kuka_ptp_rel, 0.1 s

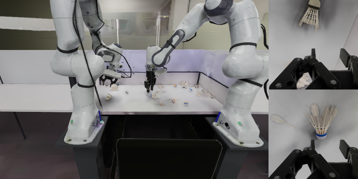R joints 13 28 33 -124 -23 145 8, 381 14 57, -2 0 -100, -80 60 2, 54. L joints -8 -4 -1 -159 54 153 -67, 397 366 94, 21 33 -92, -16 94 30, 54. Camera -612 118 483, 92 2 -39, 2 -100 0

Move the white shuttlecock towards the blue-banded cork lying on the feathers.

R: PTP_REL {A1 -0.01, A2 0.00, A3 0.00, A4 -0.02, A5 0.01, A6 0.00, A7 -0.14}
R: GRIP(54.0)
L: PTP_REL {A1 -0.01, A2 0.10, A3 -0.02, A4 0.11, A5 0.05, A6 -0.03, A7 -0.05}
L: GRIP(54.1)
